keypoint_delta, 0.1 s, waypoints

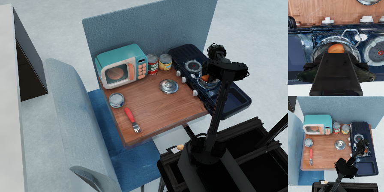R 288 677 643, 0 100 2, -42 -2 91, 29. Camera 752, 0 78 62, 100 0 0

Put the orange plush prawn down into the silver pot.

R499508500506500488494500510
